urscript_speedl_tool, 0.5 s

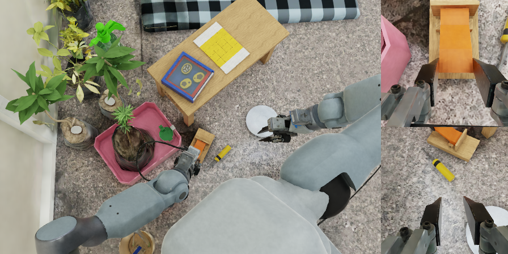R 241 1255 291, -57 82 -6, -10 1 100, 26. L 11 1377 239, 22 87 44, 90 0 -45, 36. Camera 1436, 0 97 25, 100 0 0

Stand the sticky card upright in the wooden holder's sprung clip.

speedl(in_tool([0.000, 0.000, 0.000, 0.00, 0.00, 0.00]), a=5) # right
rq_move(190) # right
speedl(in_tool([-0.004, 0.001, 0.009, 0.00, 0.00, 0.00]), a=5) # left
rq_move(195) # left
